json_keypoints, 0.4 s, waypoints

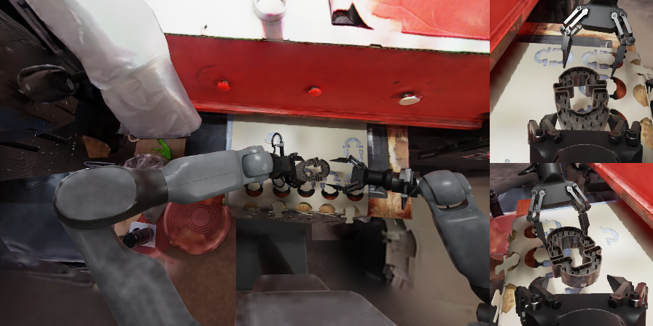R 391 -180 139, 21 76 -62, 97 -26 0, 89. L 398 -93 129, 3 -70 -71, -100 -4 0, 78. Camera 311 128 886, 16 0 -99, -1 -100 0
{"right": {"points": [365.9, -271.3, 213.0, 337.9, -166.0, 138.7, 443.5, -194.7, 138.7]}, "left": {"points": [394.5, -8.4, 214.0, 348.7, -94.6, 128.6, 447.0, -90.7, 128.6]}}

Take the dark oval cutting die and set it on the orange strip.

{"right": {"points": [370.1, -253.2, 205.0, 341.9, -148.0, 130.7, 447.5, -176.3, 130.9]}, "left": {"points": [394.5, -8.2, 213.9, 369.1, -93.8, 128.6, 426.6, -91.4, 128.6]}}
